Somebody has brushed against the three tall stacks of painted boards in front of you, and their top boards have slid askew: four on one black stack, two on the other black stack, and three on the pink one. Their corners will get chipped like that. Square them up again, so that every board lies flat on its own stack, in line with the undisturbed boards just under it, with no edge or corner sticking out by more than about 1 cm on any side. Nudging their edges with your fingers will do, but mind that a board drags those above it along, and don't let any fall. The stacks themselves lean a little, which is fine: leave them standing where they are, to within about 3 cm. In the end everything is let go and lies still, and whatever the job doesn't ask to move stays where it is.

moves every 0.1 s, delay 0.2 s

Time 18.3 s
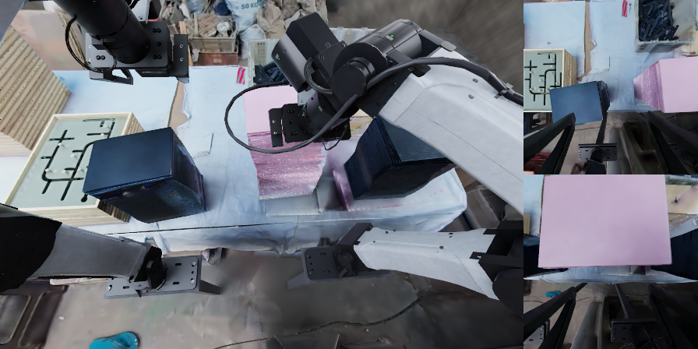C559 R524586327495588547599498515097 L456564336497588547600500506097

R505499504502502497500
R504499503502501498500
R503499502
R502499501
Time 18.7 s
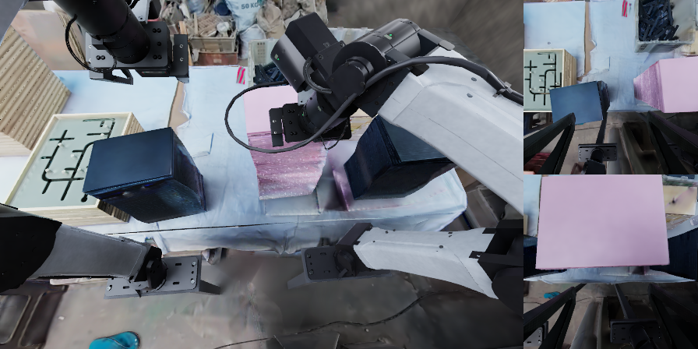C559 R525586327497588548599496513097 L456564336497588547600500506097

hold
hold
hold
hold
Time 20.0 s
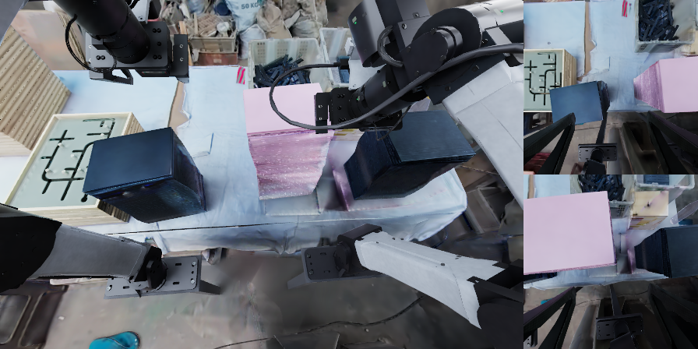C559 R548577328501586550600496505097 L456564336497588547600500506097

R528483498500491503500
R527483499500490503500
R525484501500490503500
R525484503500490503500
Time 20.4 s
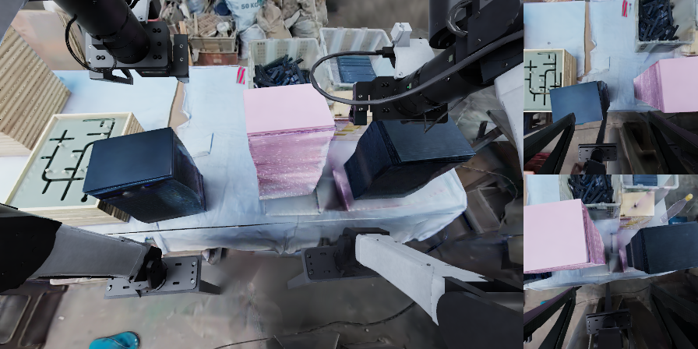C559 R562571326502586550600496502097 L456564336497588547600500506097

R524486504501490504500
R520487504502491504500
R515489504502491504500
R506491504503491503500
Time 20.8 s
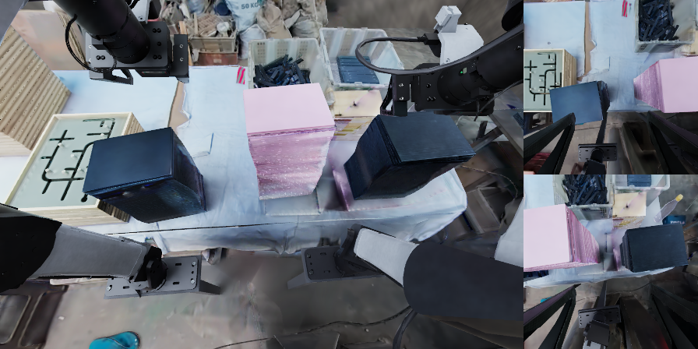C559 R574567326500588548600498503097 L456564336497588547600500506097

R504492504503493503500
R504494503502494503500
R507494503502496503500
R506495504501496503500
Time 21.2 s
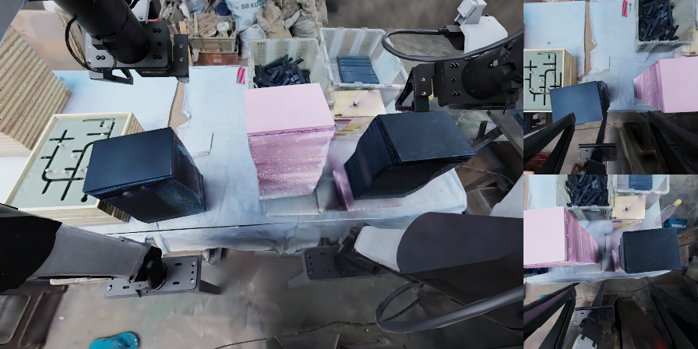C559 R577564326498587549600498507097 L456564336497588547600500506097

R504496503501497504500
R504496503502497504500
R504496503502498504500
R504496503502497503500
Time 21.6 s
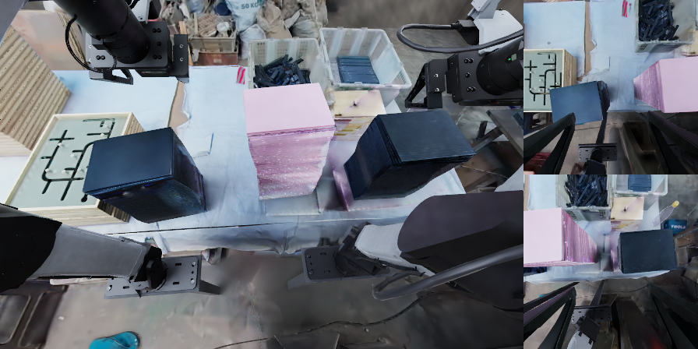C559 R581562326497587549600499508097 L456564336497588547600500506097

R501498504501497503500
R499499503501498503500
R498500503501498504500
R497500503501498504500
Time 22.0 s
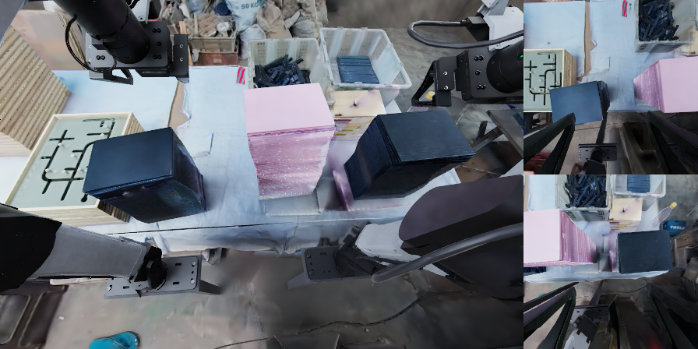C559 R582561326497587549600498509097 L456564336497588547600500506097

R497500503502498504500
R497500503502499504500
R498500502501499503500
R498500502
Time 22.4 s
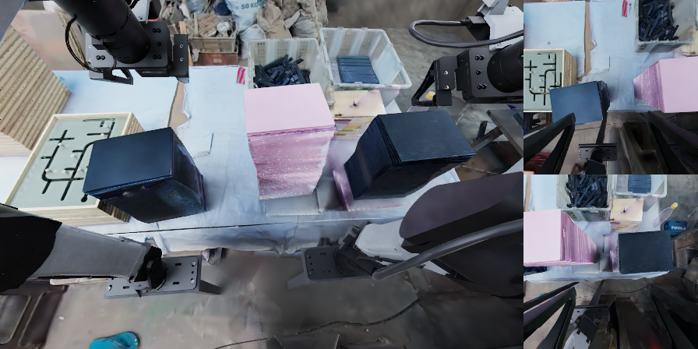C559 R582561326496587550600500509097 L456564336497588547600500506097

hold
hold
hold
hold
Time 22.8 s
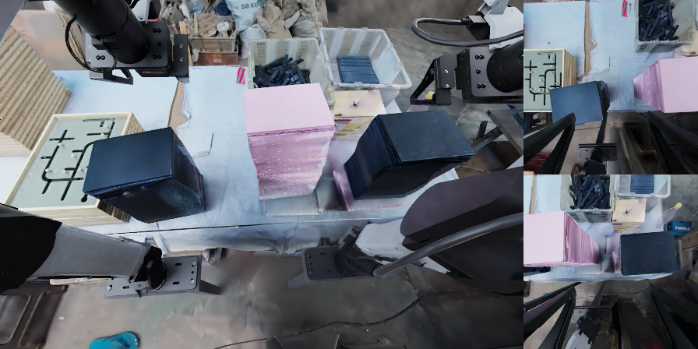C559 R582561327493586550599502510097 L456564336497588547600500506097

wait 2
R509513497
R517525496500501500500
R521536494499501500500
R520540493
R519540493499500500500
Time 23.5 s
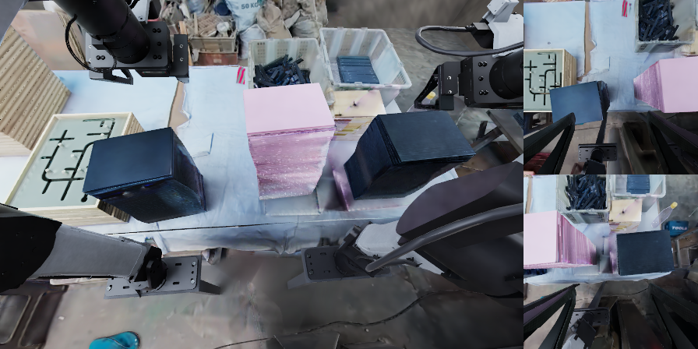C559 R587567326496586551600501507097 L456564336497588547600500506097

R518539493
R518539492
R518540492499499500500
R518540493
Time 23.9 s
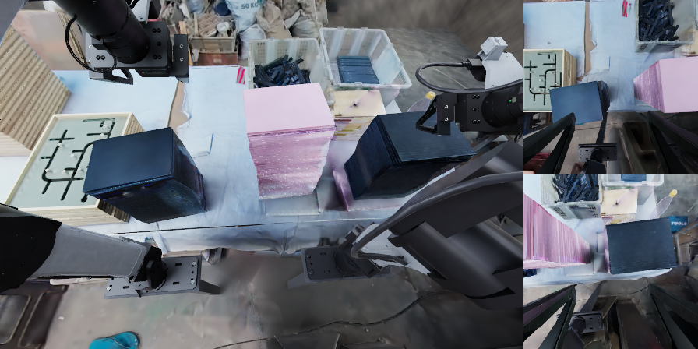C559 R595579324497586551600500504097 L456564336497588547600500506097

R517541493499499501500
R518542493
R518544493499500502500
R517545493
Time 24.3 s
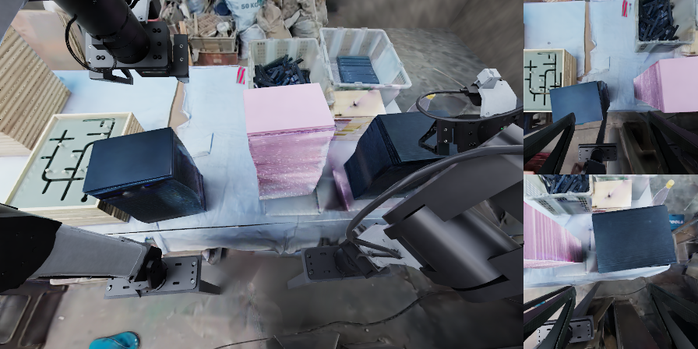C559 R603589323500586551600498503097 L456564336497588547600500506097

R516546493499500503500
R514545494498500503500
R506548496498499503500
R499550498499499503500
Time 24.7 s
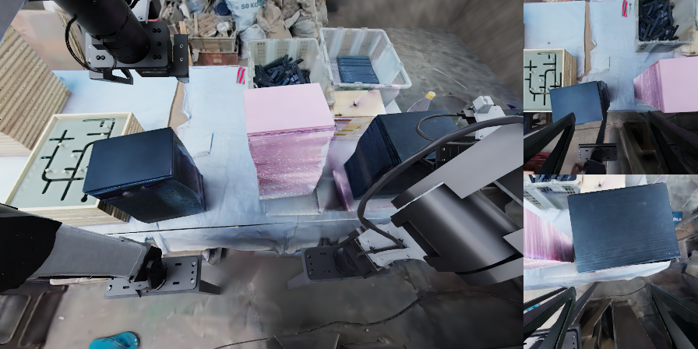C559 R612602321502586551600498501097 L456564336497588547600500506097

R495551499498499504500
R493546502498499505500
R492541505498499504500
R488528512500500504500
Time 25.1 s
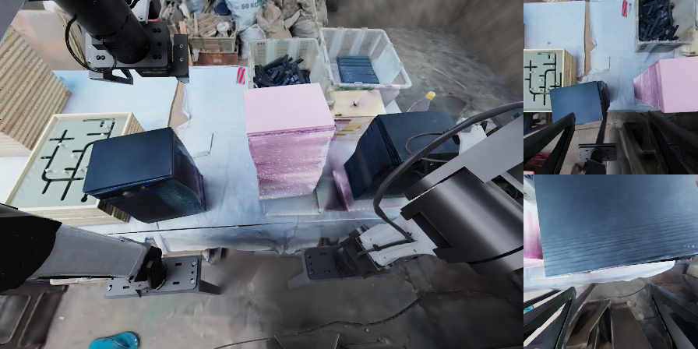C559 R614615322502586551600497502097 L456564336497588547600500506097

R484519519501500505500
R484512521501501505500
R485512519500501505500
R486511516500502505500
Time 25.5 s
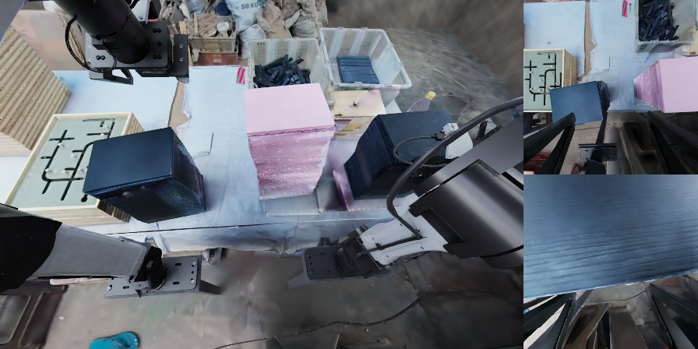C559 R613619327502585553600496503097 L456564336497588547600500506097

R486510518500501505500
R487507503502500506500
R488504488504500507500
R489502480505499507500
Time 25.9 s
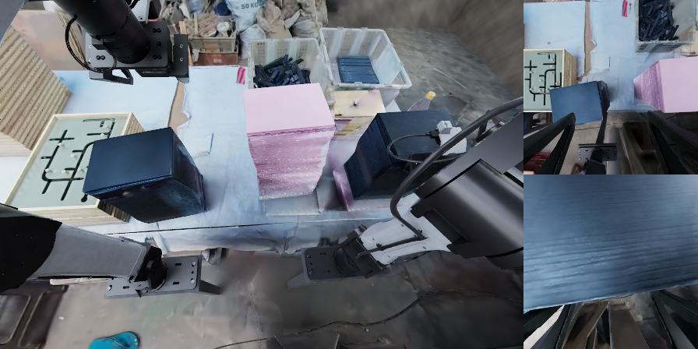C559 R613621328504587549600494502097 L456564336497588547600500506097

R489482480504499505500
R490462485502497501500
R497453495503497498500
R506454501505498494500
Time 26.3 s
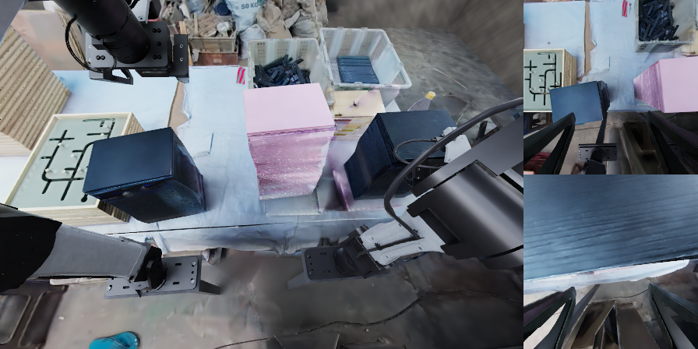C559 R609618321495587550600506500097 L456564336497588547600500506097

R504474501503499496500
R501488500502499498500
R500495500
R500496500
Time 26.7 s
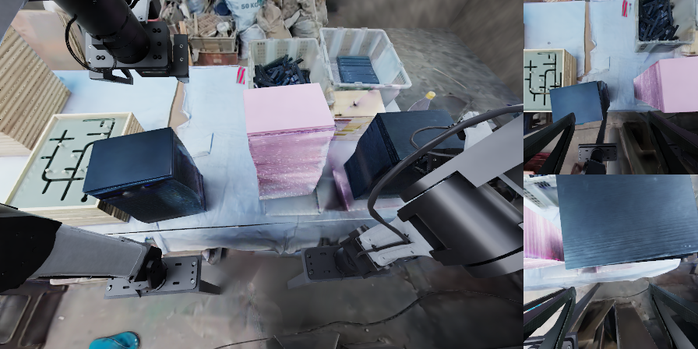C559 R610607321498585552600502502097 L456564336497588547600500506097

R500496500
R500496500
R500496500
R500497500
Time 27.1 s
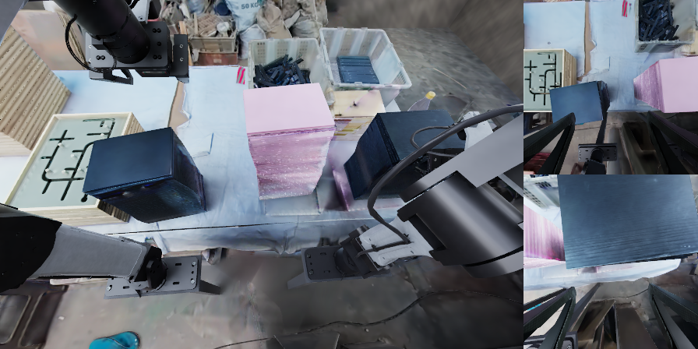C559 R610607321498585553600502502097 L456564336497588547600500506097

R500498500
hold
hold
hold
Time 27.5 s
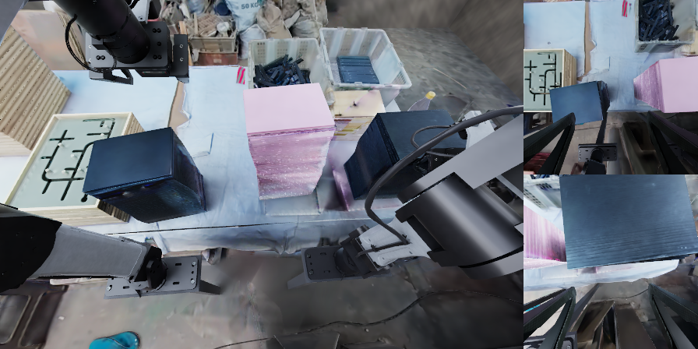C559 R610606321498585553600501502097 L456564336497588547600500506097

R492480502499499500500
R485460504499498500500
R483444507499497498500
R481441510499497498500
R480444510498497499500
R481447509497498500500
